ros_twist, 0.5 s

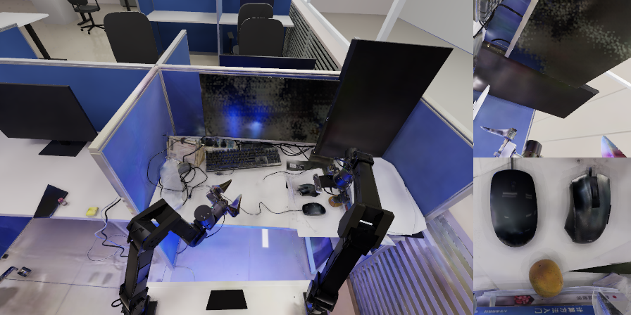R 378 -439 166, 21 3 -98, 98 0 21, 79. L 381 -30 174, 79 -60 12, 22 47 85, 87. Camera -120 -9 893, 69 -3 -72, -2 -100 3

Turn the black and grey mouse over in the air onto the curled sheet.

finished: true
